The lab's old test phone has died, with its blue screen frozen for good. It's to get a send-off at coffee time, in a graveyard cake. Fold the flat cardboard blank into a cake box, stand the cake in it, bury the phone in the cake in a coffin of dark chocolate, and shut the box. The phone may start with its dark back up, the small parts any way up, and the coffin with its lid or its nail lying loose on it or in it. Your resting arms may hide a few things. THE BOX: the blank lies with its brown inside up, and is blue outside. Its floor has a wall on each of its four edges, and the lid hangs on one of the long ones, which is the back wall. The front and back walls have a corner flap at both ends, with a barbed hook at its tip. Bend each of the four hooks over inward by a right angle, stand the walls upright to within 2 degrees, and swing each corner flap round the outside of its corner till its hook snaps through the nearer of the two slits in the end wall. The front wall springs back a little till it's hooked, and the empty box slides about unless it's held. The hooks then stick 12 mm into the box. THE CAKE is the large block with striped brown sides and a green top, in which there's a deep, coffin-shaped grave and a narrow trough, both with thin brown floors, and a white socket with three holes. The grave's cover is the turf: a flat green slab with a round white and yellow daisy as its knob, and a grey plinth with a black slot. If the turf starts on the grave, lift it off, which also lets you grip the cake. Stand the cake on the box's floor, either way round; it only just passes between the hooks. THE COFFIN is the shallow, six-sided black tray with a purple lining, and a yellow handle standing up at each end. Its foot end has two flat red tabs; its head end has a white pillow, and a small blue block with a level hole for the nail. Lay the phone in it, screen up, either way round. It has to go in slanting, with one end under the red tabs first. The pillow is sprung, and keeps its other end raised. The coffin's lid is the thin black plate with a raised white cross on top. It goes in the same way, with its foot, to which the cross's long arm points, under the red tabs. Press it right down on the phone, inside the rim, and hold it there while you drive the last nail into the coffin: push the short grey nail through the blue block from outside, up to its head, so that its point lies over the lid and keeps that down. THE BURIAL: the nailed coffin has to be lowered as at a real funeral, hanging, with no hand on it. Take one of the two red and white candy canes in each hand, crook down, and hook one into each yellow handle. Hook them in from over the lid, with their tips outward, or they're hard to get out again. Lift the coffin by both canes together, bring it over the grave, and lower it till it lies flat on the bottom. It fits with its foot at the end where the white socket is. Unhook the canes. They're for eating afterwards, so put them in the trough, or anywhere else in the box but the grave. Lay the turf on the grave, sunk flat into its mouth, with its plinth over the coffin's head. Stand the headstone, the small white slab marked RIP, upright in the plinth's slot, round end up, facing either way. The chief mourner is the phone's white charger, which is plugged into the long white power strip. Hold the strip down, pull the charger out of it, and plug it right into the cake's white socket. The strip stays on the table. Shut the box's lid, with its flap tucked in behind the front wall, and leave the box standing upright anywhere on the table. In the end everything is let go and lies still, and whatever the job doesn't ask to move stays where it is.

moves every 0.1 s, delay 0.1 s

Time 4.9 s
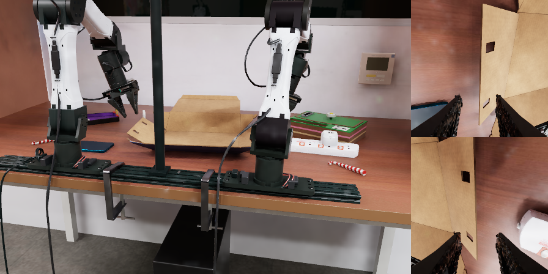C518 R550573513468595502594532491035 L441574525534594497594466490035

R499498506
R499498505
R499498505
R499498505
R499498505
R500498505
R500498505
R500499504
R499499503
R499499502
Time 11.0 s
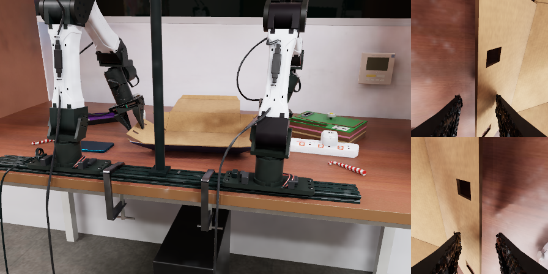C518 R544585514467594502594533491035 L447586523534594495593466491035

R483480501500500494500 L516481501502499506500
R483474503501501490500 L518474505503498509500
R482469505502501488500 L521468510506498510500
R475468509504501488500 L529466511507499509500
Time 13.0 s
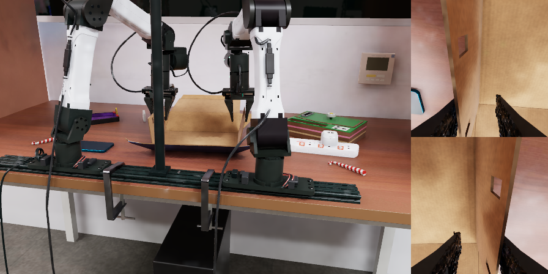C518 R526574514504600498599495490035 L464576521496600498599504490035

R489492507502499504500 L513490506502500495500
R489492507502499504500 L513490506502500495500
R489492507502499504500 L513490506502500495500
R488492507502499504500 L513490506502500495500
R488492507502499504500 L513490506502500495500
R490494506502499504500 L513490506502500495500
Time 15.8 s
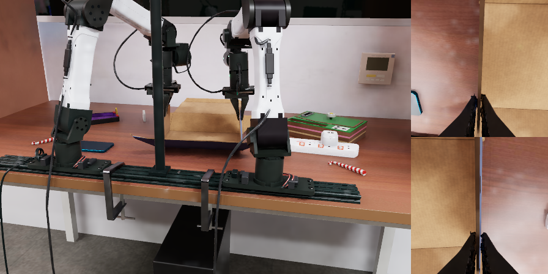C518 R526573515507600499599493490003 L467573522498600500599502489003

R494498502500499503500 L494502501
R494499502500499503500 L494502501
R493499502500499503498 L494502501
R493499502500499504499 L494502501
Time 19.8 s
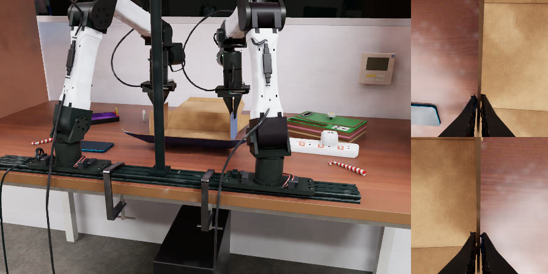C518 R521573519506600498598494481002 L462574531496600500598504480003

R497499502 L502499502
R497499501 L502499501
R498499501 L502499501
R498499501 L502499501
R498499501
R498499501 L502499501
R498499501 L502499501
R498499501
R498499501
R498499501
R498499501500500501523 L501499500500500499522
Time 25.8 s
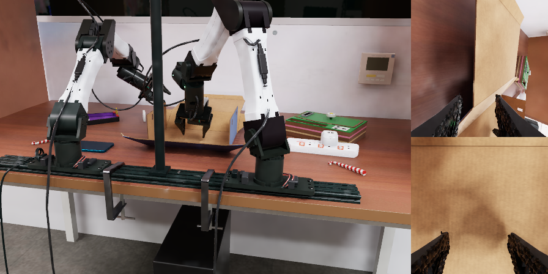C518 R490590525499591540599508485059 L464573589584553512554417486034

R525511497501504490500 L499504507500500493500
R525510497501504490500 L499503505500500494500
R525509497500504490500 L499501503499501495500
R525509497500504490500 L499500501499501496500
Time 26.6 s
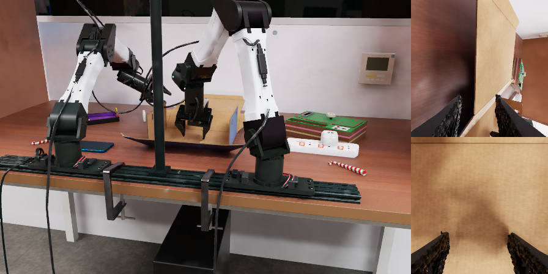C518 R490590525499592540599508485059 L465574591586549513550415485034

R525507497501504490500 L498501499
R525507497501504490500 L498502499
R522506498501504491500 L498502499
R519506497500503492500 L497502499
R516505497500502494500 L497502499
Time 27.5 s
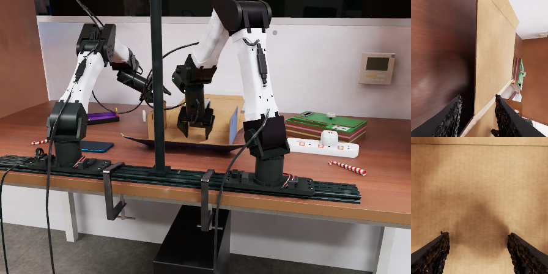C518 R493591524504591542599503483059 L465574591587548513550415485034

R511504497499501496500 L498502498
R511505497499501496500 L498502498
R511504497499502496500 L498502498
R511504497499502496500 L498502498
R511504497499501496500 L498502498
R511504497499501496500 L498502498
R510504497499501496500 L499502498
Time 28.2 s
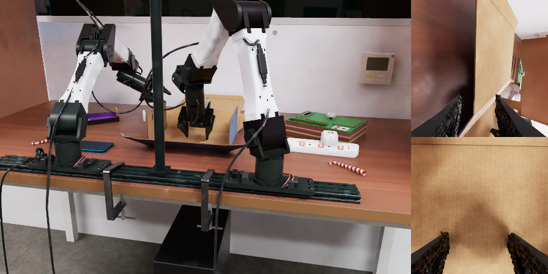C518 R493591524505591542599503483059 L464573591587547513549414486034

R510504497499501497500 L500502498
R510504497499501497500 L500502499
R510504497498501497500 L500502499
R510504497498501496500 L500502499
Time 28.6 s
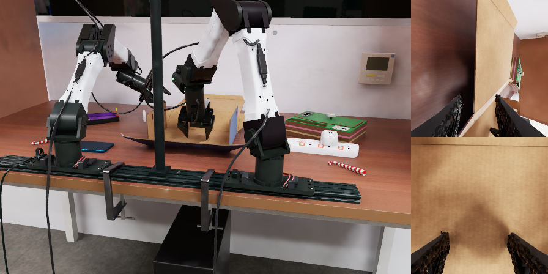C518 R493591524505591542599503483059 L464574591587547512548414486034

R510504497499501497500
R510504498499501497500
R510504497498501496500
R512508491496501496500 L506503501
R514512486493501495500 L513506503
R515515484492501495500 L519509504
R515518481490500494500 L522512504498501501500
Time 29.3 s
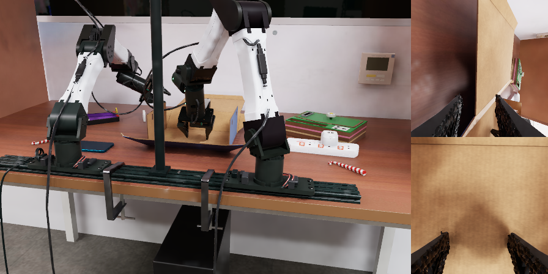C518 R493591524505591542599502483059 L464574592588546513548414485034

R515521478489500495500 L526513502498501501500
R516524475488500495500 L527511504499501502500
R515524477488501495500 L525509505
R516523477489501495500 L524508507500500502500
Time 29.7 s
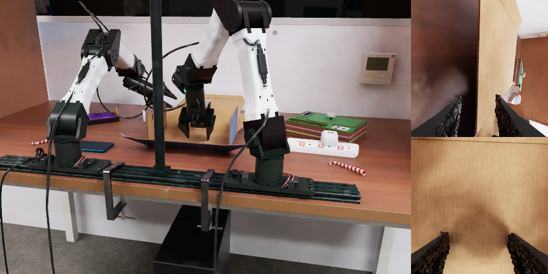C518 R494591524506591541599500484059 L471578592588546511547413486034

R515523478489501495500 L524509508
R515523478489501495500 L524509508500500502500
R515523478489501495500 L518506505
R515523478489501495500 L512502503
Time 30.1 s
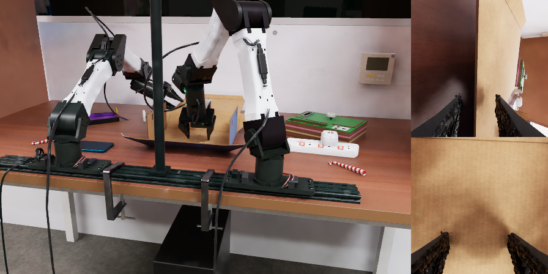C518 R494591523507591541599500484060 L477581594588547509548413486034

R515523479489501495500 L507499503
R514523479489501496500 L505498504
R514523479489501496500 L507491501504500500500
R514523479489501496500 L508484498506502499500
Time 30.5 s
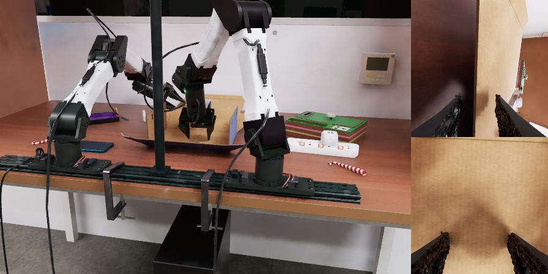C518 R494591523507591540599500484060 L478582594588547509548413486034

R514523479489501496500 L507476491510504496500
R514523479489501496500 L505466484515507493500
R514523479489501496500 L504452479520509491500
R514523479489501496500 L502441479524511490500
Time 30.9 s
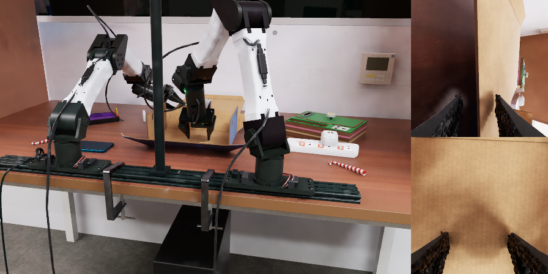C518 R494591523507591540599500484060 L479582591590542510543413477034

R514523479489501496500 L501439477526511490500
R514523479490501496500 L500442474526512490500
R514523479490501496500 L500441469526514490500
R514523479489501496500 L501439467528515489500
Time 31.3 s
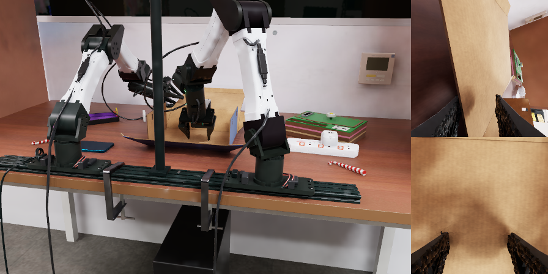C518 R494591523507591540599500484060 L477574586593535510535416458034

R514523479489501496500 L501440465530516489500
R514523479489501496500 L500442462530517489500
R514523480490501496500 L500445460531517490500
R514523479490501496500 L500448458532518491500
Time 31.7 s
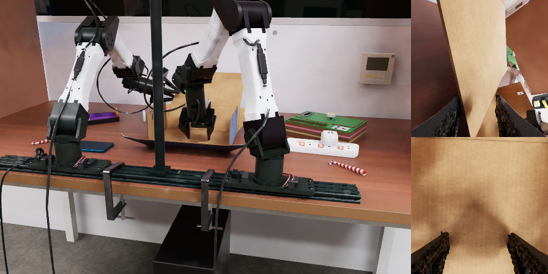C518 R494591523507591540599500484060 L475567579596528507526425440034

R514523479490501496500 L499452456532517491500
R514523479490501496500 L499456455534517491500
R514523479490501496500 L500460457532516491500
R514523480490501496500 L501463460531514491500
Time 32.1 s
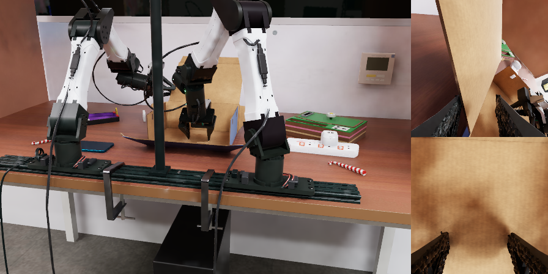C518 R494591523507591540599500483060 L472560568597525500515441421034

R514523480490501496500 L503467466529511491500
R514523480490501496500 L504469469525508491500
R514523480490500496500 L505471471520507492500
R514523480490500496500 L505471471516506492500
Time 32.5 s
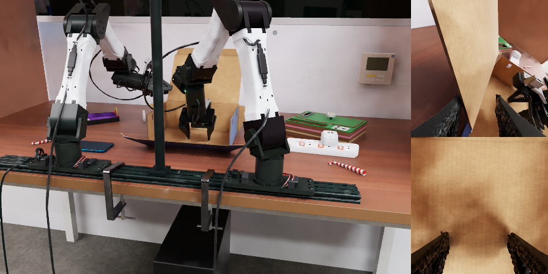C518 R494591523507591540599500483060 L471559562597522499509457410034

R514523480490501496500 L506472476513506493500
R514523480490501496500 L506472480508506493500
R514523480490501496500 L508473489504506494500
R514523480490500496500 L509474494501506494500
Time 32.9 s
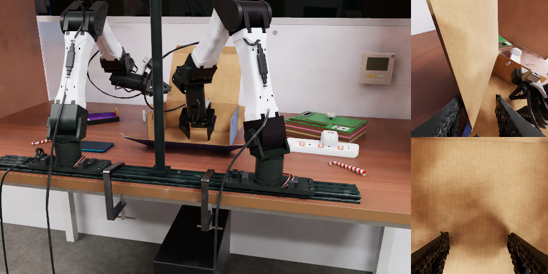C518 R494591523507591540599500483060 L470558559598522500508464407034

R513523480490500496500 L509475501500505495500
R514523480490501496500 L510477508501505495500
R513523480490501496500 L511482511500505495500
R513523481490500496500 L510491511498504497500
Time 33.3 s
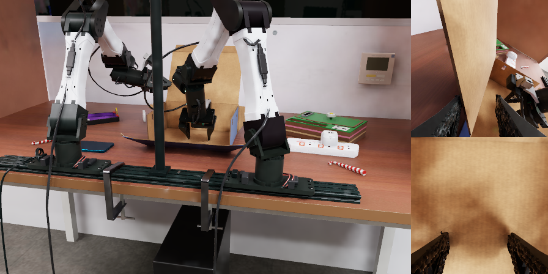C518 R494591523507591540599500483060 L471553562598519497505459409034

R513523481490500496500 L508497506498503499500
R513523481490501496500 L507497502
R512519485492501496500 L507495499503502499500
R511516488493501497500 L507494499503502499500
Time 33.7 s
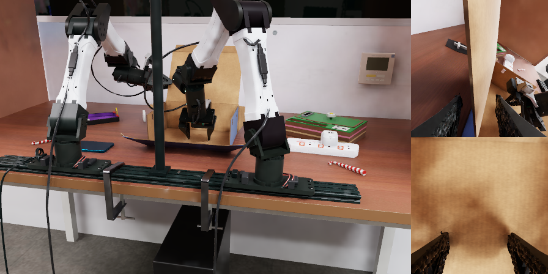C518 R494591523507591540599500483060 L471554564598519496504455411034

R510514490494501497500 L507495498503502499500
R510514490494501497500 L506495498
R509512492496501497500 L506495498
R508510494497501498500 L506495498
R507509496497501498500 L506495498
R507507497498501498500 L506495498
R507506498 L506495498
R507506498 L506495498
R507506498 L506496498
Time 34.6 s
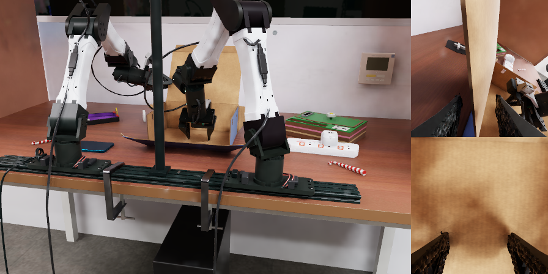C518 R494591523507591540599500483060 L472554564598518495504456410034

R507506498 L504496499
R507506498 L502496500
R507506498 L500497501
R507506498 L500497501
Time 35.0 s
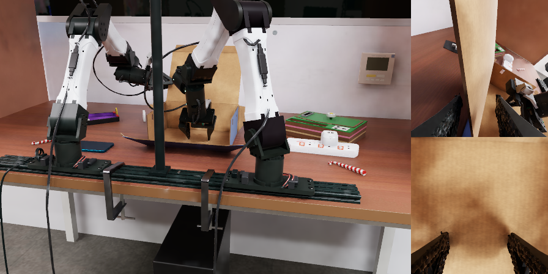C518 R494591523507591540599500483060 L473554563598518494503456410034

R507506498 L500497501
R507506498 L500497500
R506506498 L500497501
R506506498 L500497500
R506506498 L500497500
R506506498 L500497500
R506506498 L500497500
R506506498 L500497500
R506506498 L500497500
R506506498 L500497500
R506506498 L500497500
R506506498 L489496501
R506506498 L478494501
R506506498 L469495504505500501500
R506506498 L461498508509499501500
R506506498 L465503506514498508500
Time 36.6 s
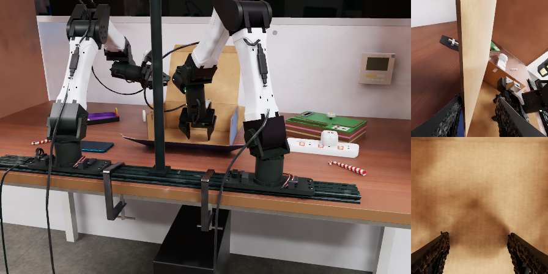C518 R494591523507591540599500483060 L466550562598519492503448415034

R506506498 L473511502517498515500
R506506498 L481515494511497522500
R506506498 L484513487506496526500
R506506498 L483508486503494527500
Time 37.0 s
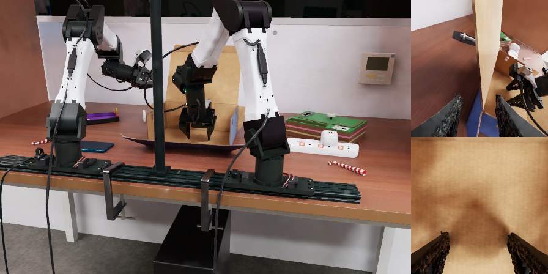C518 R494591523507591540599500483060 L460554563595531497509463408034

R506506498 L482510486502492528500
R506506498 L482515486500491528500
R506506498 L481517486499491528500
R506506498 L483517486499491528500
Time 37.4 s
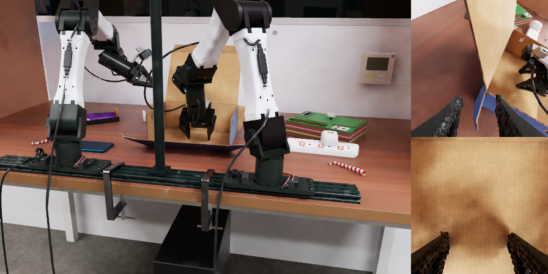C518 R494591523507591540599500483060 L456556561584553505523474406034

R506506498 L483517486501491529500
R506506498 L486512489500493521500
R506506498 L485511490500493520500
R506506498 L484511491500493519500
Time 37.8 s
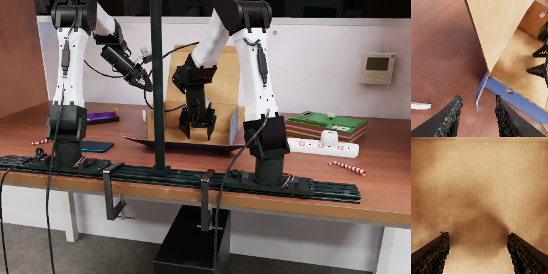C518 R494591523507591540599500483060 L453560558568572511532484407034

R506506498 L485511489500493519500
R506506498 L488506492501494514500
R506506498 L488505492501494513500
R506506498 L488506491501494513500
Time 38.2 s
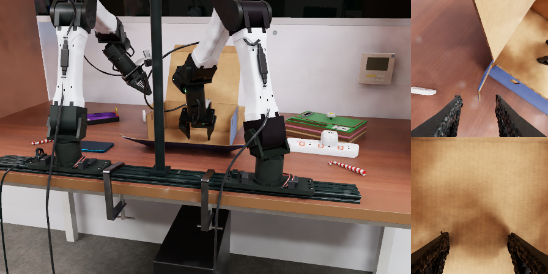C518 R494591523507591540599500483060 L451562557557581514537490408034

R506506498 L488507490501494515500
R506506498 L488506491501494514500
R506506498 L489504492501494511500
R506506498 L490502494500495507500
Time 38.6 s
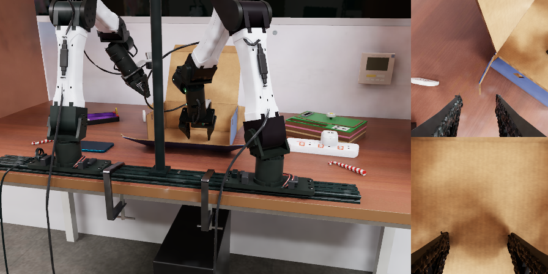C518 R494591523507591540599500483060 L450564556549586516539495408034

R506506498 L491501494500495505500
R506506498 L493500494500496504500
R506506498 L494500494500496503500
R506506498 L494499494500496503500
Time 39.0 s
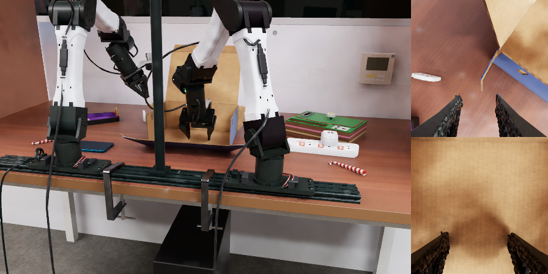C518 R494591523507591540599500483060 L449565556546587518540497409034

R506506498 L495499494500497502500
R506506498 L495499494500497502500
R506506498 L495499494500497502500
R506506498 L495499493499497502500
R506506498 L495499494499497502500
R506506498 L495499494500497502500
R506506498 L495499494500497502500
R506506498 L495499494499497502500
R506506498 L495499494499497502500
R506506498 L495499494500497502500
R506506498 L495499494500497502500
R506506498 L495499494499497502500
R506506498 L494499492499496503500
R506506498 L493499491499495503500
R506506498 L493499491499495503500
R506506498 L494499491499496503500
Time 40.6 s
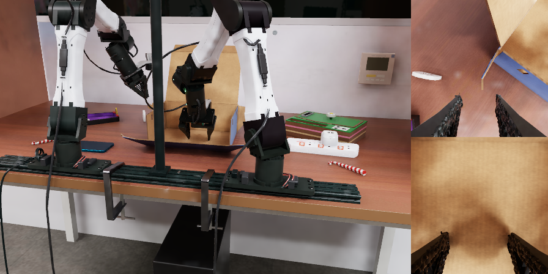C518 R494591523507591540599500483060 L448564555545587518541498409034

R506506498 L496499494500497502500
R506506498 L497500496500498502500
R506506498 L497500495
R506506498 L497500495
R506506498 L497500495
R506506498 L497500495
R506506498 L496500495
R506506498 L496500496
R506506498 L497499497
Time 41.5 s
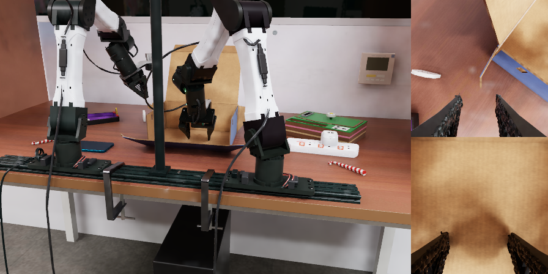C518 R494591523507591540599500483060 L448564555544588518542498409034

R506506498 L497500498
R506506498 L498500498
R506506498 L498500498
R506506498 L498500498
R506506498 L498500498
R506506498 L498500497
R506506498 L498499498
R506506498 L499499499
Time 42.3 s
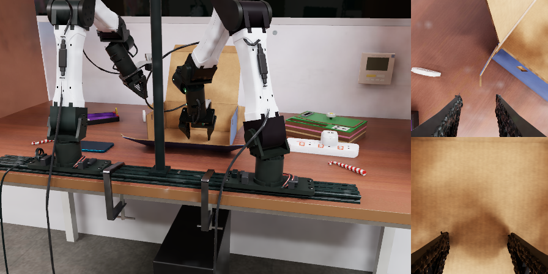C518 R494591523507591540599500483060 L447565554543588519543498410034

R506506498
R506506498
R506506498 L501504500500499500500
R506506498 L503509500500497500500
R506506498 L504513499499496500500
